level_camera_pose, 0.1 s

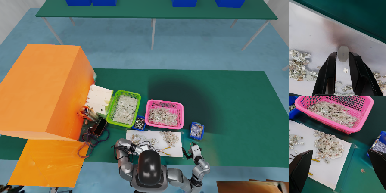R 316 950 87, -28 59 75, 93 0 35, 82. L 13 1145 69, 0 100 -2, -94 -1 -34, 17. Camera 1164, 0 89 46, 100 0 0
R579738272472559575593500535082 L503786267500600498406499466017

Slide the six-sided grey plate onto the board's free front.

R579737272 L505786268500600499406500467013
